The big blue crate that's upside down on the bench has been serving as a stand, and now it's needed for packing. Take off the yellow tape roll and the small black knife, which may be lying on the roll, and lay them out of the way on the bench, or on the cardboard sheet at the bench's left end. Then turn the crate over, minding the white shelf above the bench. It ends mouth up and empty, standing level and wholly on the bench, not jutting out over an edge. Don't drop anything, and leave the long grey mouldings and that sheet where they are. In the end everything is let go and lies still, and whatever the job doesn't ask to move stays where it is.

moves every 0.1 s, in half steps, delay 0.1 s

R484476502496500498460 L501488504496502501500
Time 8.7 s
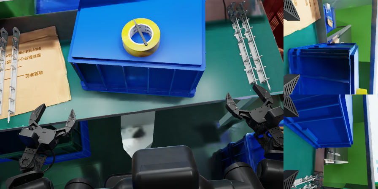C569 R589726348467525591594503534108e594745217 L420728329517526595598500482108e434746198

R467450504490498497460 L505476509490504503500
R463422509495498493460e558528661 L503464510489506507500
R470414512499500492460e579500685 L500462512491506507500e419488552
R472416511499500492468 L498464512491504507500e419480554
R469416508495498491479e675378549 L495468509489504507500
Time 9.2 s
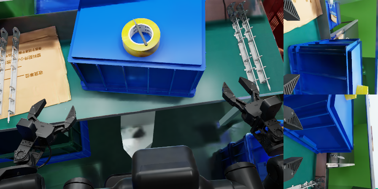C569 R581716349466533588594504534057e607745240 L422723331521536591597500477108e420745209

R459418505489496491490e692336526 L497464512491504507500
R451432502481498492500e671316536 L496462514491504505500
R451448504479498491500e622326552 L498462514491504505500e426450557
R451458506485496490500 L498460514491504505500e418426524
R451456508489496493500 L493468511489504505500
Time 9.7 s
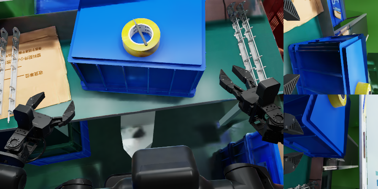C569 R571697350467542585594502535042e639713252 L424715333524546585596503472108e402737226

R448456510489498495500 L495470511489504505500
R446460513491498495500 L500472512487506504500
R442462513491498493500 L500472512488506502500e445396485
R442464513491498493500 L500476512488504502500e454396482
R440468515493498493500 L499480508485504504500
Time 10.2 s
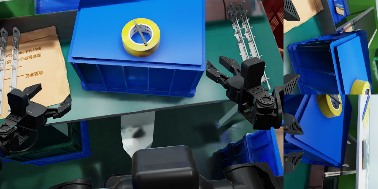C569 R557687353468551580593502537042e644681265 L424707336526555579594503467108e386714229

R437474516493498495500 L499476510487504504500
R435478516493498495500 L498472512489504505500
R435484516493500495500 L500472512487504504500
R431486517495500495500 L501474510487504504500e487418523
R431486517495498495500 L501476510487506504500
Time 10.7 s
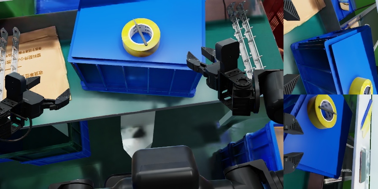C569 R540680357469557576593501537042e636653275 L425700338527565571592503462108e380693233

R431488517493498495500 L503472510487506504500
R431486517493500495500 L503470510487504504500
R431488517495500495500 L503470510487504504500
R429488517494498497500 L503472510487506504500
R429488517494498497500 L503472510488506502500
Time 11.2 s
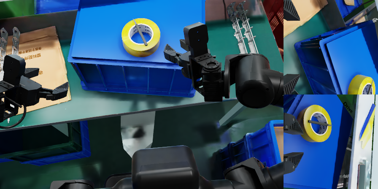C569 R522676361470563572593500538042e620635283 L426693340528574562590502457108e380675239

R435486518494498497500 L501474510490504503500
R458492511 L499482508494502503500
R467494508496500498500 L501486506496502503500
R465496508e466498526 L501488504494502501500
R465494508e470502528 L501486504
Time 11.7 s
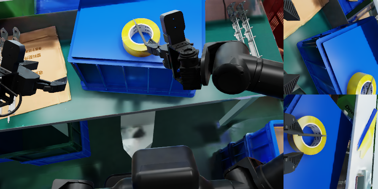C569 R510673365471566570592500538042e607628289 L427688342528579555589501454108e383664245

R471500504496498499500 L499488504496502501500e510466499
R477498503 L501492504e511466495
R481496504 L498492504498500502500
R484498502 L498496502
R486500502498500500500e490510519 L500494502498500502500
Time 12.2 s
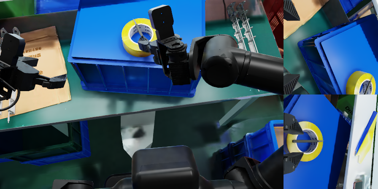C569 R504672366471567568592500539042e601627293 L427685343528581552588500452108e385657245

R486500502e489514523 L500496502
R484500502 L500496502496500501500
R488500500 L500498500e509474491
R494500501 Le507480489
L494500499
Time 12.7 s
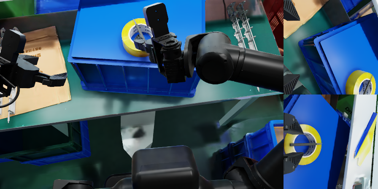C569 R501672367471567568592500539042e599628296 L428684344528582550588500452108e386654246

hold
hold
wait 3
R494520519498498500500
R487538539
R491544539
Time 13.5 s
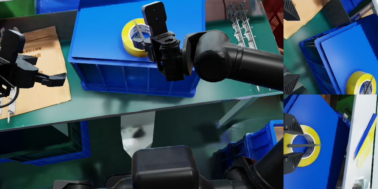C569 R500674369470568568592500540042e598629297 L427684343527582550588500452108e387653245

R492538531
R492530527e491522525
R495526524e493522523
R494522517498498500500
R492514513
